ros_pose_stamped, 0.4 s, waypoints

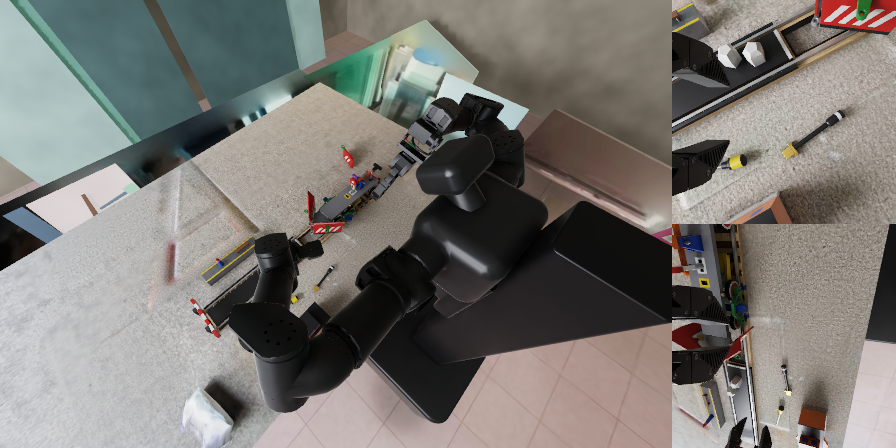R 267 -28 264, 20 45 -87, -16 89 43, 26. L 318 354 120, 21 -4 -98, -86 46 -20, 62. Camera -38 468 996, 38 -36 -85, -70 -71 -1
right_pose: {position: {x: 0.2669, y: -0.0283, z: 0.2643}, orientation: {x: -0.054, y: 0.965, z: 0.229, w: 0.117}}
right_gripper: {position: 0.0265}
left_pose: {position: {x: 0.3178, y: 0.3537, z: 0.1200}, orientation: {x: -0.514, y: 0.851, z: -0.071, w: 0.080}}
left_gripper: {position: 0.0619}

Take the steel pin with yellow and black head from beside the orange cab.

right_pose: {position: {x: 0.2670, y: -0.0285, z: 0.2642}, orientation: {x: -0.054, y: 0.965, z: 0.229, w: 0.117}}
right_gripper: {position: 0.0275}
left_pose: {position: {x: 0.2785, y: 0.4158, z: 0.0840}, orientation: {x: -0.624, y: 0.764, z: -0.106, w: -0.124}}
left_gripper: {position: 0.0616}
